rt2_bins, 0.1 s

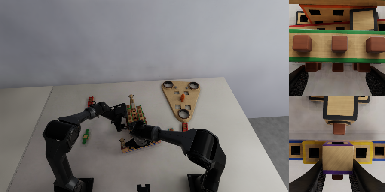R 198 -8 86, 11 3 -99, 23 -97 -1, 31. L 349 90 68, 9 -49 -87, -98 -18 0, 77. Camera -96 -35 887, 62 0 -79, -3 -100 -3

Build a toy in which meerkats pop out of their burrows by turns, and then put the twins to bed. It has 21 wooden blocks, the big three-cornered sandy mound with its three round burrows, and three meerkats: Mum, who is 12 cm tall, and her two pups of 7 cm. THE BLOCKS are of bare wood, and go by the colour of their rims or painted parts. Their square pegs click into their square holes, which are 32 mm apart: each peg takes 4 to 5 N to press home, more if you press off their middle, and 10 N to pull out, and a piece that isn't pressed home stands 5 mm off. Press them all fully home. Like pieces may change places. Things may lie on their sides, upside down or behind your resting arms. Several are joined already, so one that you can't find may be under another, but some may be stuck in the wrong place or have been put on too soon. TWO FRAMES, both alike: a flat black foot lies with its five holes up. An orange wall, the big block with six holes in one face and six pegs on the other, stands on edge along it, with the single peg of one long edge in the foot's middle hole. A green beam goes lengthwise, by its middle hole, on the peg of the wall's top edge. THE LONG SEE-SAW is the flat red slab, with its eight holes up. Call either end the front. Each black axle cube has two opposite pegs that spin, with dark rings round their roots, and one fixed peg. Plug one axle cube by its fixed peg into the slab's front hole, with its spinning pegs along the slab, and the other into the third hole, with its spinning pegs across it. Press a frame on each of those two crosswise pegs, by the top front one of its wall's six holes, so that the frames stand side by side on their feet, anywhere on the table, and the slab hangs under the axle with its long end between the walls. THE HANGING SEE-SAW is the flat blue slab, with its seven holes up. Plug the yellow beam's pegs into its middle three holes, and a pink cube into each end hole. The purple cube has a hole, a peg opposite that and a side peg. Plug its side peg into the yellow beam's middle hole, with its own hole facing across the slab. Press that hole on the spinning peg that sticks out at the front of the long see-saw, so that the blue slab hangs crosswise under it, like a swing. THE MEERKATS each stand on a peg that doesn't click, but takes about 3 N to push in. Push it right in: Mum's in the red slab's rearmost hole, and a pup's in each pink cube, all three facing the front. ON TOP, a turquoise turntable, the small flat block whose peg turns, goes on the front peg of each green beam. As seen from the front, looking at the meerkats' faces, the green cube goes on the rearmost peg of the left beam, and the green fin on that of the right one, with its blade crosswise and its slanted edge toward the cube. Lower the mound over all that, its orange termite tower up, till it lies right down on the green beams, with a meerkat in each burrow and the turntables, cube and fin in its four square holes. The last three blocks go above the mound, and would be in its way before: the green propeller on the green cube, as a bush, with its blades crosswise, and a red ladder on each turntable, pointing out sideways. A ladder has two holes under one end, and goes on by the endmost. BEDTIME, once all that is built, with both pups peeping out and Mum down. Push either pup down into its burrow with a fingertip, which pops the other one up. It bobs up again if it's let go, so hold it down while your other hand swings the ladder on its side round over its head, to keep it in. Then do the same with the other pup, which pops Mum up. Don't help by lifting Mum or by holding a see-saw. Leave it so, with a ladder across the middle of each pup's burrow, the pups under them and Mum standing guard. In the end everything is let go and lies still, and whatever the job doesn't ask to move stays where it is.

0 129 127 127 129 125 132 255 128 128 128 128 128 128 164
